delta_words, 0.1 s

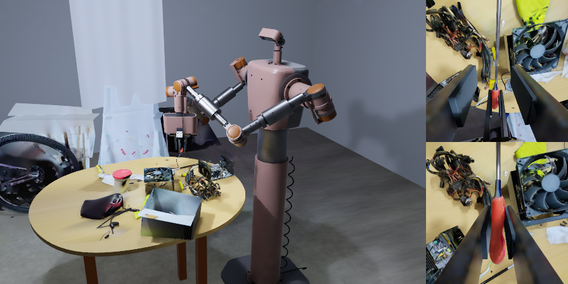R -152 680 1748, -2 93 -37, -100 0 4, 13. L -150 632 1670, -1 99 10, -100 -1 2, 34. Camera 872, 0 34 94, 100 0 0

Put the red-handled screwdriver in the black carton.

R right 0 tipaway 0 close 13 L down 33 away 11 cw 1 open 1
